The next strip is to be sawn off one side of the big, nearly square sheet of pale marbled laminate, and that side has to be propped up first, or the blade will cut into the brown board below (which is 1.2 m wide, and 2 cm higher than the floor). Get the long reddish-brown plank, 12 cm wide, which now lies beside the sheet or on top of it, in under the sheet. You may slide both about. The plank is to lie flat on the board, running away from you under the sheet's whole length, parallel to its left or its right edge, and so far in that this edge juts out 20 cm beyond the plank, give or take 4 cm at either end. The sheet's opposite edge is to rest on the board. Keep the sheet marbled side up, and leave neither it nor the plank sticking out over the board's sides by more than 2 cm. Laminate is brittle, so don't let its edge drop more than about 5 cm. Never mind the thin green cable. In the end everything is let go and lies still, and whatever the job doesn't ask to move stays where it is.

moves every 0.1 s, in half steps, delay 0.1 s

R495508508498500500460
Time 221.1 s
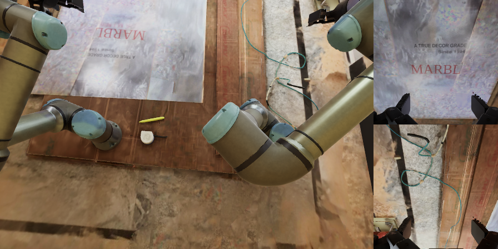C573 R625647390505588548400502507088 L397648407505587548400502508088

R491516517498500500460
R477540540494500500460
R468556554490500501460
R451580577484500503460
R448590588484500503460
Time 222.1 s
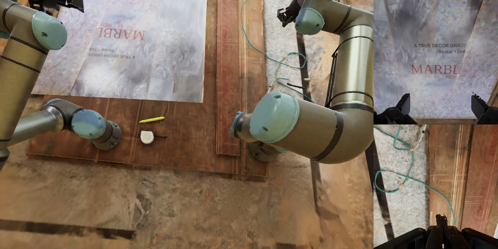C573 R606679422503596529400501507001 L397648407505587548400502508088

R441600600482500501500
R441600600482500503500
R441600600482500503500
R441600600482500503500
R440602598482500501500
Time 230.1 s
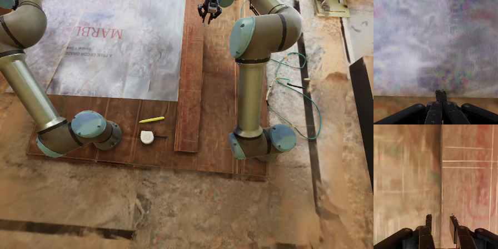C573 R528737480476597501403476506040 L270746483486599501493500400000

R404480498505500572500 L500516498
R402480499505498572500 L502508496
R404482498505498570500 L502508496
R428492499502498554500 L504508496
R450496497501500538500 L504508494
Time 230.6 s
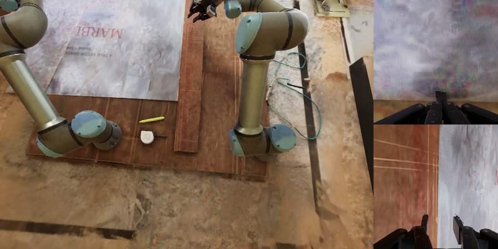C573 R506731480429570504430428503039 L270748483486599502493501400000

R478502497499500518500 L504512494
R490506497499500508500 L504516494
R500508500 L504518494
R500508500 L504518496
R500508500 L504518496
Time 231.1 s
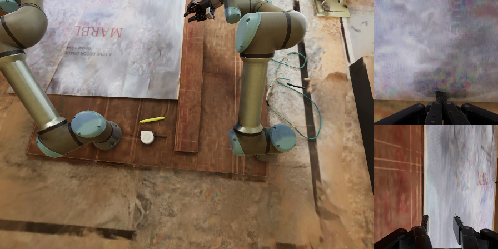C573 R504731480423564504436423503039 L270749483486599502493501400000

R500506498 L504518496
R500506498 L504516496
R500506498 L504516496
R500506498 L504514498
R500506498 L502512498
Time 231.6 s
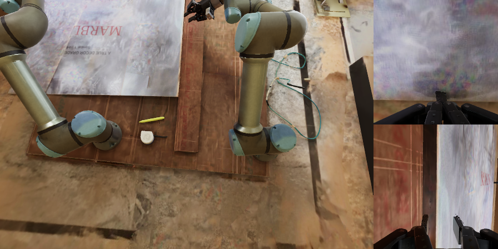C573 R504731480423564504436423503039 L270751483486599502493501400000

R500506500 L502508498
R500504500 L502506498
L502506498
L502506498
L502506498
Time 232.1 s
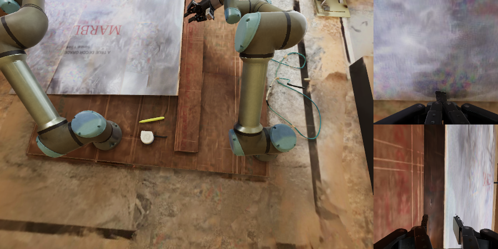C573 R504732480423564504436423504039 L270752483486599501493500400000

L502506498
L502506498
L502506498
L502506498
L502506498
L502506498
R488504501 L502506498
R478506501 L502506498
R462508501 L502506498
R456510501 L502506498
R456512501 L502506498
R462512501 L502506498
R470510500 L502506498
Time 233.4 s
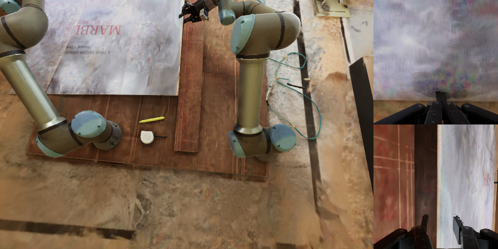C573 R495734480423564504436423504039 L270752483486599501493500400000

R472508500 L502506498
R482504501500500500461 L502506498
R490500501500500500461 L502506498
R496498500500500500463 L502506498
R496496498500500500478 L504504498
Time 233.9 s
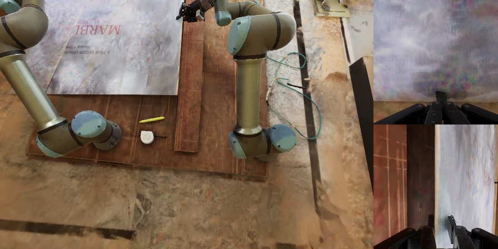C573 R492735481423564504436423504022 L270752483486599501493500400000

R496498498500500500478 L504504498
R496498498500500500478 L504502498
R496498498 L504502498
R496498498 L504502498
R496498498 L504502498
R496498498 L504502498
R498500496 L504502498
R498500496 L504502498
R496500496 L502502498
R496498498 L502502498
R496498498 L504504498
R496498498 L502504498
R498498496 L502502500
R498498496 L500490504
R498498496 L497476510
R512498497 L499456510
R526496496 L505444508
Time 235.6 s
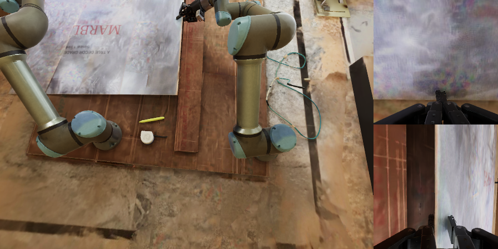C573 R492735480423564504436423504023 L270749483486599501493500400000

R566496496 L527434484
R598494497 L546424469
R632496495 L569414445
R642496495 L576408439
R650496492 L580400433
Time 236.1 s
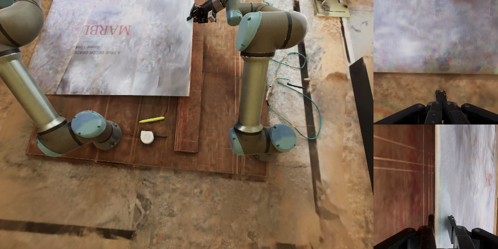C573 R514735479423564503436423504023 L281734474487599500493499400000

R650496492 L580402435
R650502492 L580402435
R650508494 L580404435
R648516494 L574410435
R648520492 L570416439
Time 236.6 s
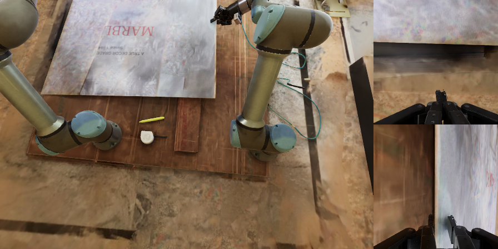C573 R551738477423564503436423504023 L300712457486599500493499400000

R634520493 L551438457
R622518494 L536454474
R586514496 L515478489
R560516498 L508486495
R530516500 L502494500
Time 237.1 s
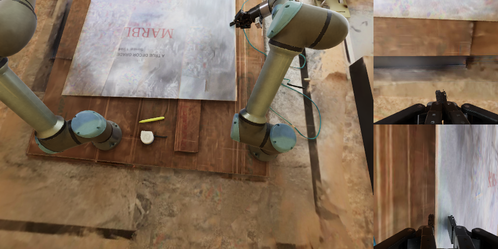C573 R572741475423564504436423504023 L306706452486599500493499400000

R522518501 L502492502
R510512499 L502492502
R506504502 L502494502
L500496502
L500496502
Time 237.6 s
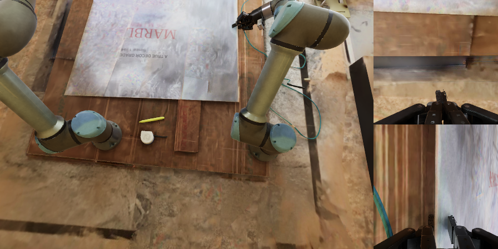C573 R574744476423564504436423504023 L306705452486599501493500400000

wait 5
R500500500500502500514 L500498500500500500540
R500498500500502500508 L500498500500500500540
R508498497500500500508 L500500500500500500540
R516494497 L500500500500500500540
R526490498 L500500500500500500540
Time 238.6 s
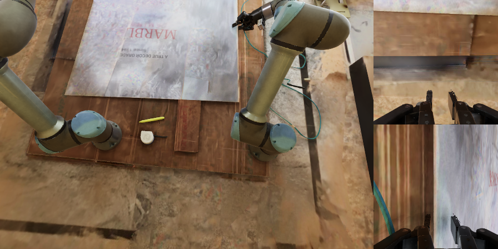C573 R576744475423564504436423504031 L306705452486599501493500400038

R530486498 L500500500500500500540
R538464497 L500500500500500500538
R544444497 L500500500500500500526
R547418487502500500540 L500500500500500500514
R546408475500500500540
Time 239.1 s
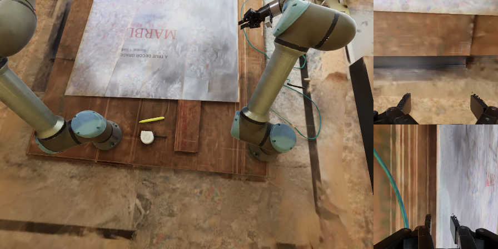C573 R586733474423564504436423504039 L306705452486599501493500400088

R542406465500500500540
R536414466500500500540
R524438476502500500529
R515458483500500500516
R505482492
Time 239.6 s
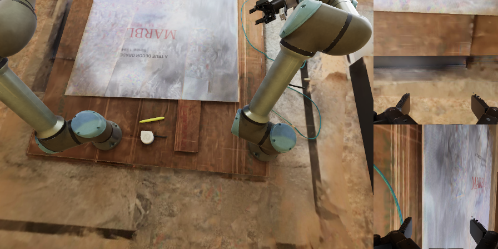C573 R592719468423564504436423504087 L306705452486599501493500400088

R502490496
hold
hold
hold
hold
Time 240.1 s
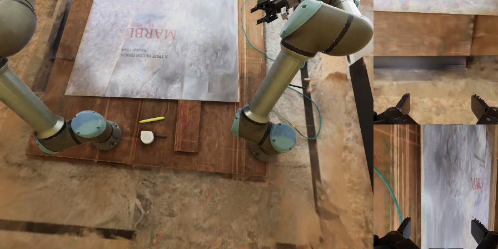C573 R593718468423564504436423504087 L306705452486599501493500400088

hold
hold
hold
hold
hold
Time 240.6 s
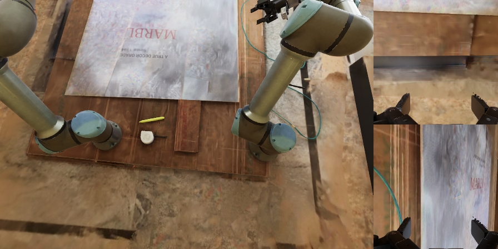C573 R593717468423564504436423504087 L306705452486599501493500400088

hold
hold
hold
hold
hold
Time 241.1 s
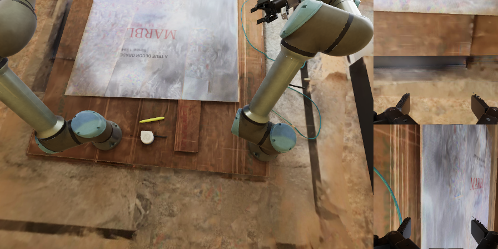C573 R593717468423564504436423504087 L306705452486599501493500400088

done
